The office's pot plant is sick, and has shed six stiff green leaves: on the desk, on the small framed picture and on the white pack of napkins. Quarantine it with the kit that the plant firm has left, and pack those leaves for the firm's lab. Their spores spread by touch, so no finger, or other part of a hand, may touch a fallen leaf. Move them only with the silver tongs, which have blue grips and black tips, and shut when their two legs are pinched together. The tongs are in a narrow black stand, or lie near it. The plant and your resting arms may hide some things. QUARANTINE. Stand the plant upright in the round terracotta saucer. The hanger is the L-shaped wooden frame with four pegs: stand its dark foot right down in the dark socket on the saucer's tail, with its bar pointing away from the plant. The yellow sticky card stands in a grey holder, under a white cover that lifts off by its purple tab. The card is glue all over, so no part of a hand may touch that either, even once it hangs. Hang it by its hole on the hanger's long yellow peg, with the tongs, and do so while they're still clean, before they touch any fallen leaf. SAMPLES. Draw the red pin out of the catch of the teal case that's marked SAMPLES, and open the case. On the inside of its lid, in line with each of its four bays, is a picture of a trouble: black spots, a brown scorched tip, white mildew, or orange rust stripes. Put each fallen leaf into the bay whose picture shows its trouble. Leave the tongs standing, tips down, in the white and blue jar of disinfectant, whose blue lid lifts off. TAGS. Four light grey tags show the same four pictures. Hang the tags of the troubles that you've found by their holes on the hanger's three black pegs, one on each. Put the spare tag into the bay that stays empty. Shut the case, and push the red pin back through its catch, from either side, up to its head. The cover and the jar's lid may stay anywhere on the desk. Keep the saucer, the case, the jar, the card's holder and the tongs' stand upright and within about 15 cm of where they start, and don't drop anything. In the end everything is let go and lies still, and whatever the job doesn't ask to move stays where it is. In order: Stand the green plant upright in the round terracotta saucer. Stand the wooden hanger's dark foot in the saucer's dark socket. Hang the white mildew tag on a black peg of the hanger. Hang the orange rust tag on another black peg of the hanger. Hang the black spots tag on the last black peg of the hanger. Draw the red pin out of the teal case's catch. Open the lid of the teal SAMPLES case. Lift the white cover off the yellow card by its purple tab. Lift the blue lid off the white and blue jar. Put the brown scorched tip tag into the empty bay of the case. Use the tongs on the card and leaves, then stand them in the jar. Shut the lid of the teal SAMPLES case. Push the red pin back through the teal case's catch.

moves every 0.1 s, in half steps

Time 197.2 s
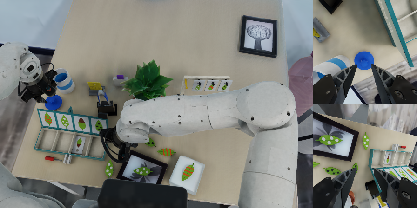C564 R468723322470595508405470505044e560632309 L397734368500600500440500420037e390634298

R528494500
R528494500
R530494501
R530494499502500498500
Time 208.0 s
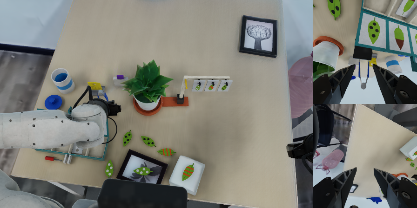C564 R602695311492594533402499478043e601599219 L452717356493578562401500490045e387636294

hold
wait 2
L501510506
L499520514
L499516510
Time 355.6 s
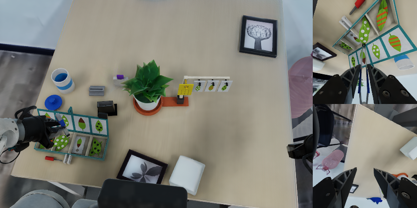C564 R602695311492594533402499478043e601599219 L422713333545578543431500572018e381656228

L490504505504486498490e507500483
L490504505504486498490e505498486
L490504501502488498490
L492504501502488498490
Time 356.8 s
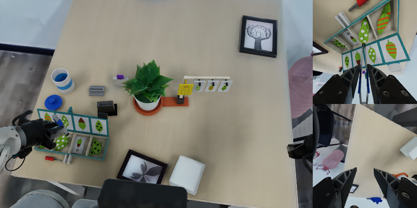C564 R602695311492594533402499478043e601599219 L419717334540575553420501559018e384659222

L494510502
L496506500e496492500
L496504502e496490500
L496502500
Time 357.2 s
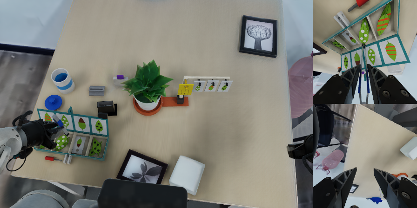C564 R602695311492594533402499478043e601599219 L419718334539575553419501558018e384659222

hold
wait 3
L498512500
L498522500
L498520498
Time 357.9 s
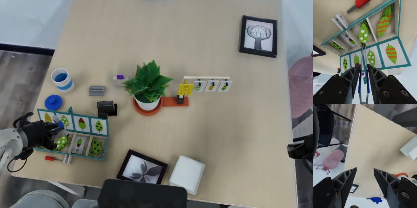C564 R602695311492594533402499478043e601599219 L418720334539575553419501558018e384658223

L500512500
L500514502
L500512502
L500510500
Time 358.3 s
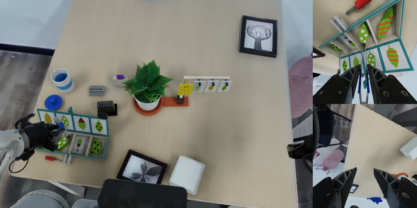C564 R602695311492594533402499478043e601599219 L418723334539575553419501558017e384659223

L500506502
L498504502
L498502502502500502514
hold
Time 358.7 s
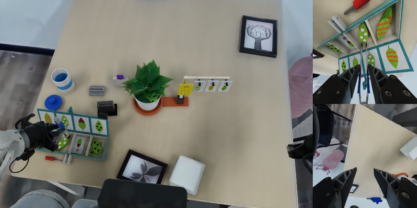C564 R602695311492594533402499478043e601599219 L418723335539575554419500558026e384659223

hold
L502500498500500500490
L502500498500500500489
L502500500500500500493e496492502
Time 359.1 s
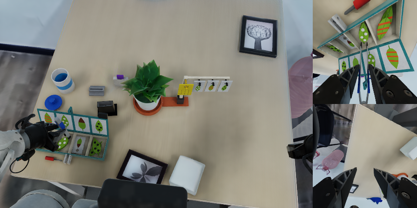C564 R602695311492594533402499478043e601599219 L418723334539575554419500558023e384659223

Le496492502
hold
hold
L500488500
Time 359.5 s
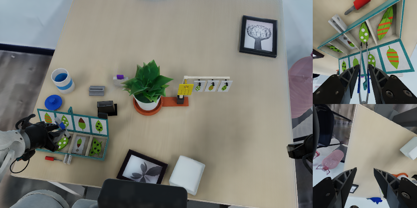C564 R602695311492594533402499478043e601599219 L418723334539575554419500558022e383658223

L500476500
L500472500
L500472500
L500470500
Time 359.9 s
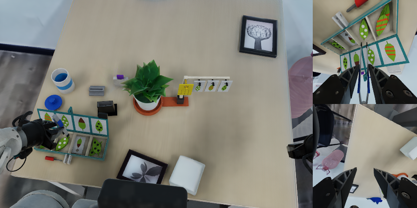C564 R602695311492594533402499478043e601599219 L418717334539575554419500558022e383657222

L500472500e494482499
L500484500e494484501
hold
hold
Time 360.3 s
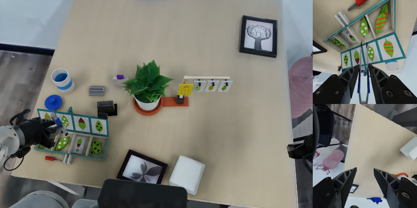C564 R602695311492594533402499478043e601599219 L418715334539575554419500558022e383656222

hold
L498490504496500500500
L497478508494500501500
L495472512494502501500
L495470512494502501500
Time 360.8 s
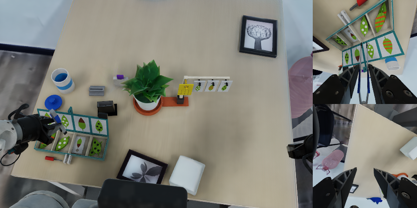C564 R602695311492594533402499478043e601599219 L418711335539577550419503559022e381654225

L493480511
L495480510498500502500e485474517
L495478510494500502500e484468523
L493478511492500503500
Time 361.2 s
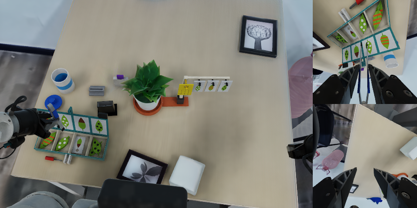C564 R602695311492594533402499478043e601599219 L417706338538579547420504559022e378650229

L491476513494500502500
L493476515494500502500
L494474519e486472527
L494476521496500500500e486468529
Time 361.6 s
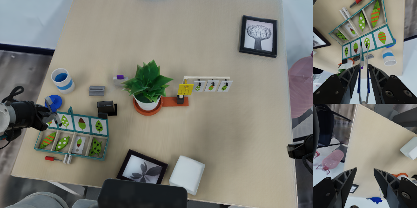C564 R602695311492594533402499478043e601599219 L417701341538581544420505559022e376647235

L491482517494500502500
L491480517494498502500
L494480519494498502500
L494480525e491474533
